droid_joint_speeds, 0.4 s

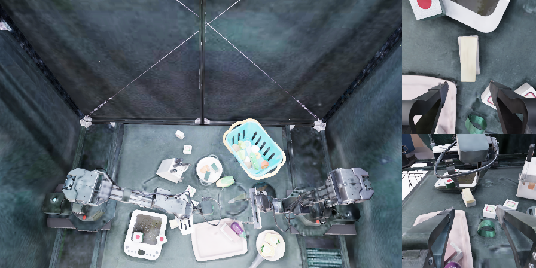R joints 4 -4 76 0 -67 2, -25 -123 149, -8 99 -11, 100 7 -3, 52. L joints -6 16 9 0 65 -22, -49 69 89, 0 1 -100, 96 27 0, 52. Camera -228 -11 1269, 43 1 -90, 2 -100 0

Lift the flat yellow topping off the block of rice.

[0.06, 0.17, -0.03, 0.02, -0.14, -0.06, 0.00, 0.00, 0.00, 0.00, 0.00, 0.00, 0.00, 0.00]
